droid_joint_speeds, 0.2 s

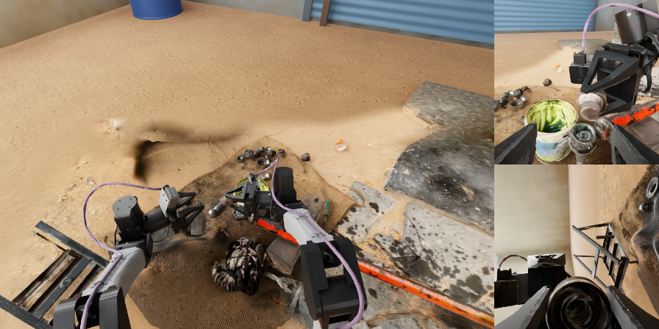R joints 12 109 73 12 -70 69, 418 46 278, 12 98 -15, -6 -14 -99, 38. L joints 15 85 44 33 70 6, 380 139 312, 57 -82 -5, -82 -57 2, 50. Camera -44 -39 925, 69 4 -73, 4 -100 -2

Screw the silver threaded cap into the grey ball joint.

[0.06, 0.12, -0.06, 0.67, -0.05, 0.50, 1.00, -0.02, 0.07, -0.01, 0.18, 0.02, -0.08, 0.44]
